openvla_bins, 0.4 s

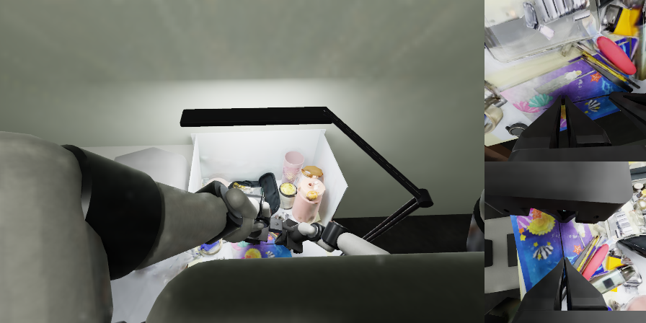R 129 296 794, -56 52 65, 13 -72 69, 2. L 46 295 806, 8 70 71, 98 9 -20, 7. Base. Camera 817, 0 -69 -73

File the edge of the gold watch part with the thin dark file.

122 143 115 131 159 161 0 123 131 125 123 161 141 0 128 128 128
